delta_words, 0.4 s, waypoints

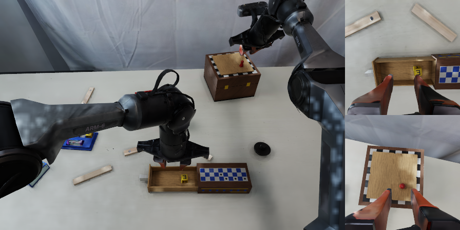R 233 408 659, -10 87 48, 98 0 21, 27. L -12 511 305, -3 100 7, 99 4 -10, 33. Camera 592, -2 73 68, 100 3 0

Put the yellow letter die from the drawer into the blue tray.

R right 0 tipaway 0 close 1 L right 29 up 3 near 10 tipaway 1 ccw 9 tipright 2 open 1
